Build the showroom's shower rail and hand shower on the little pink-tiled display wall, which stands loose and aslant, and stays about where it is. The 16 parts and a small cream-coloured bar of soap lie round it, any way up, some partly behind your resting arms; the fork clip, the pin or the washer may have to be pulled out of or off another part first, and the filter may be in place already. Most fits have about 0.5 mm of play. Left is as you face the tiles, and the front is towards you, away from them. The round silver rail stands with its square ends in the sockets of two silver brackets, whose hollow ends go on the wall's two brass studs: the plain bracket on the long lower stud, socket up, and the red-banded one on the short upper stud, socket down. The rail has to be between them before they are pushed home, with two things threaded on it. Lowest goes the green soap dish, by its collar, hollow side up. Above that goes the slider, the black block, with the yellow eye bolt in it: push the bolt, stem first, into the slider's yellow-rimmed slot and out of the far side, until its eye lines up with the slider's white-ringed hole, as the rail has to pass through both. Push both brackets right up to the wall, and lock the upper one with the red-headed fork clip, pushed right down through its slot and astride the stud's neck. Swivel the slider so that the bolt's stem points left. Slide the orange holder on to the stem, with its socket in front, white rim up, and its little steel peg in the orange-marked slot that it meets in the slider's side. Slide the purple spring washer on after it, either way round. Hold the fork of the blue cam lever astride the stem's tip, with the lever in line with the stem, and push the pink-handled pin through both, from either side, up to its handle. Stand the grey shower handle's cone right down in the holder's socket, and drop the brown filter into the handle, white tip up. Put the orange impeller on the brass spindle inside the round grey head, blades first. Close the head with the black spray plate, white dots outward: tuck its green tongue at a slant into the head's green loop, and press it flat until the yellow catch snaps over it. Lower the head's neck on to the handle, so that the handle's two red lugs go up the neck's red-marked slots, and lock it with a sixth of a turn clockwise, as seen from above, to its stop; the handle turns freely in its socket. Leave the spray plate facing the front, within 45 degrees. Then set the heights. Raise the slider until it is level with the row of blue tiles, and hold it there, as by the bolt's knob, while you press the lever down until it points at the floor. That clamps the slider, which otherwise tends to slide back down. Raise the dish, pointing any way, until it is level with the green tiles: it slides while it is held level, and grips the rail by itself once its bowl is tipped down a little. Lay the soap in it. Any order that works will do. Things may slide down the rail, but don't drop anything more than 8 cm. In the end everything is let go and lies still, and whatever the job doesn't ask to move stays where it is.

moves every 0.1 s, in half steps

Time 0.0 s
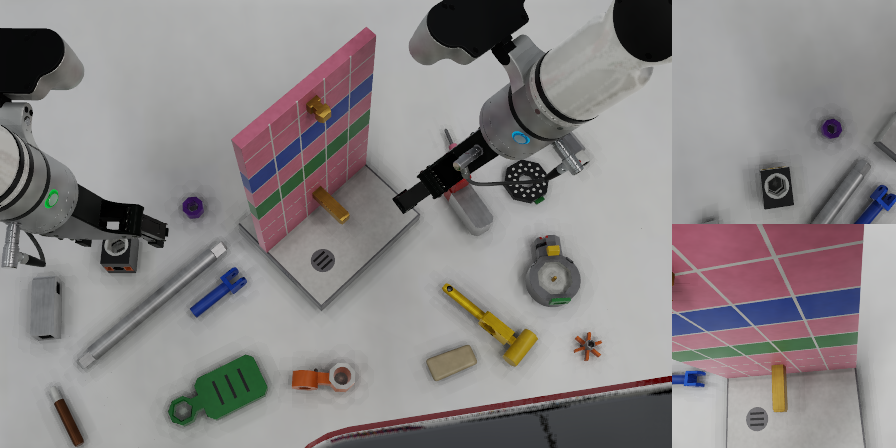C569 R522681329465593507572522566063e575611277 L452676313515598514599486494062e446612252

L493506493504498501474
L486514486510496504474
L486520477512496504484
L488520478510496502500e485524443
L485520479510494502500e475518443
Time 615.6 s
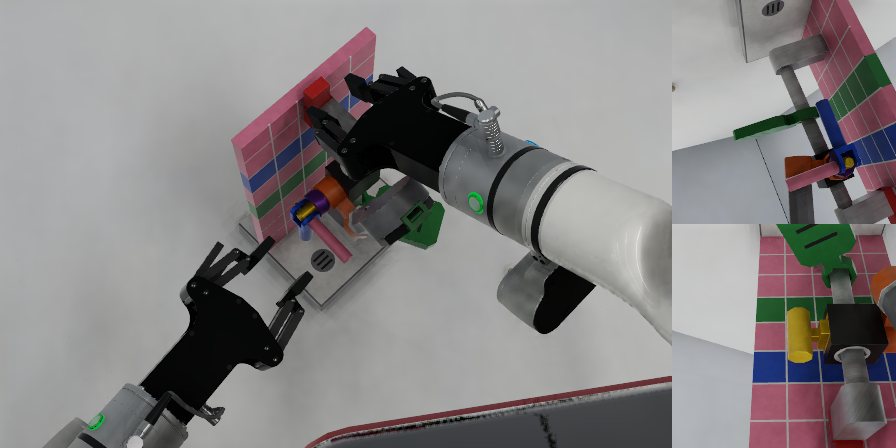C569 R500640329440551562428501430034e601608273 L491651300557519580427467560032e420604197

R493504507
R491502505
R493502505
R493502505
R495500505
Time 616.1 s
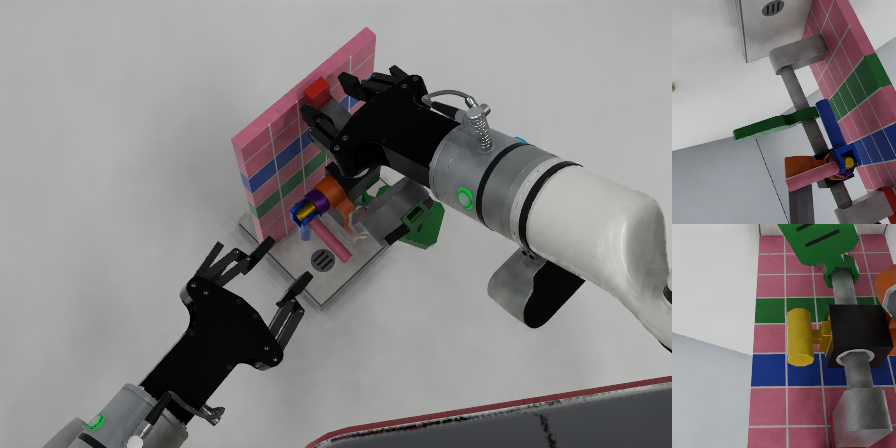C569 R498641330440551562429501430034e600608273 L491651300557519580427467560032e420604197

R495500505
R493500505
R493500503
R493500503
R495500505
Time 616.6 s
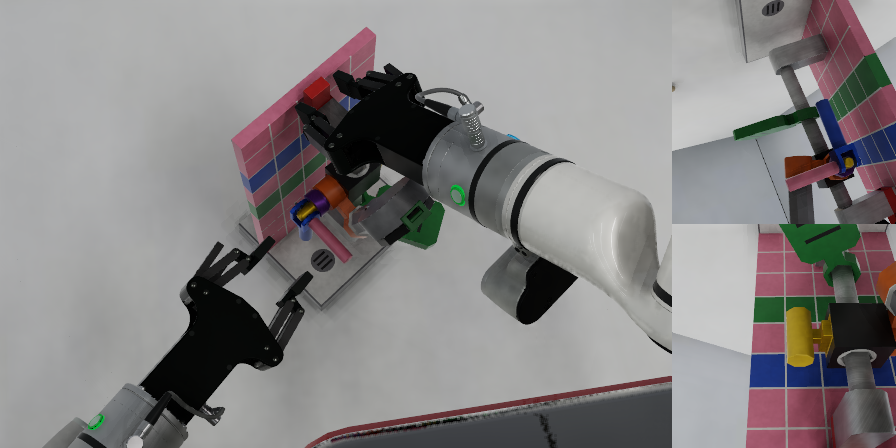C569 R497642331440551562429501430034e599608273 L491651300557519580427467560032e420604197

R495500505
R495500505
R493500505
R493500505
R493500503e497506493
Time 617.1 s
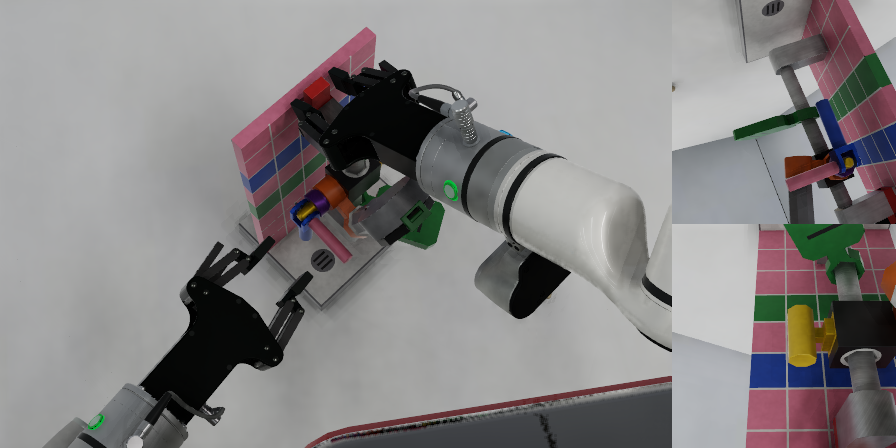C569 R496643332440551562429501430034e598608274 L491651300557519580427467560032e420604197

Re499506494
hold
hold
hold
R500498500500500502466
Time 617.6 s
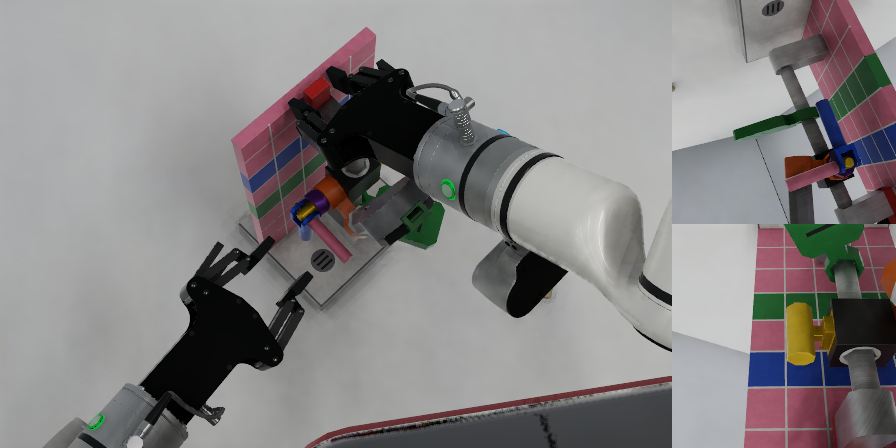C569 R496643332440551562429500430028e598609273 L491651300557519580427467560032e420604197

R500498500500500502466
R502500500500500500479
R502500500500500500481
R500500500502500500481
R500500500502500500481
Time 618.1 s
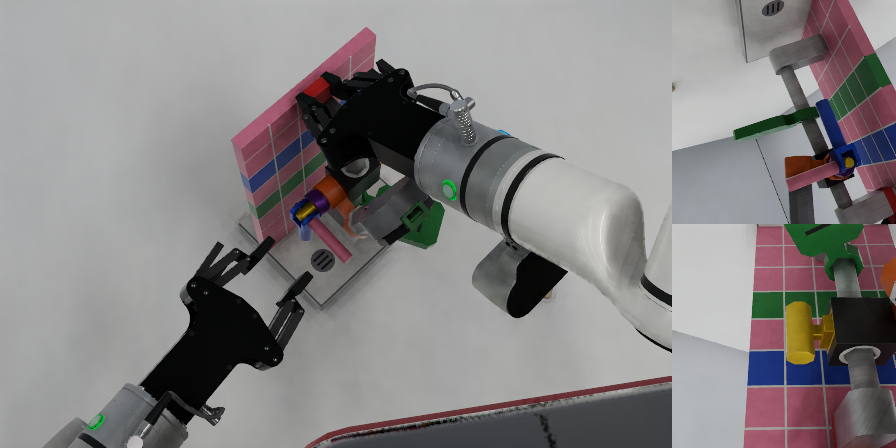C569 R496643332440550562429500430020e598609273 L491651300557519580427467560032e420604197

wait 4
R500498500
R500496500
R500494500
R500492500
R500490500
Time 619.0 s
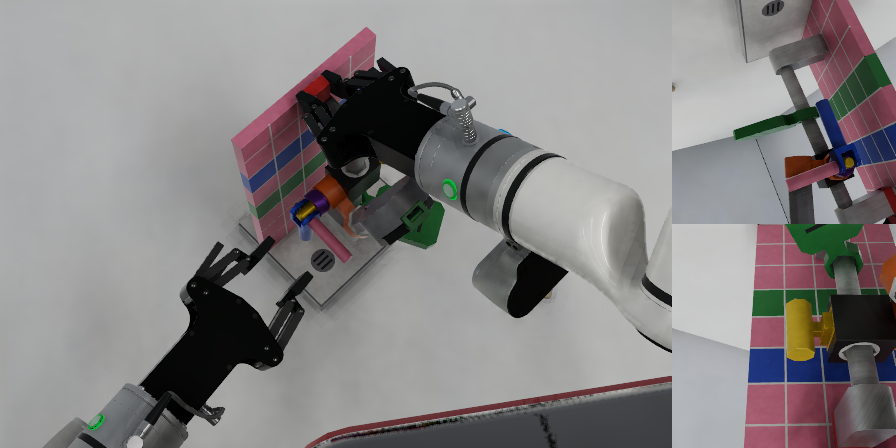C569 R496642332440550562428500430020e598609273 L491651300557519580427467560032e420604197

R500492500
R500492500
R500492500
R500492500
R500492500
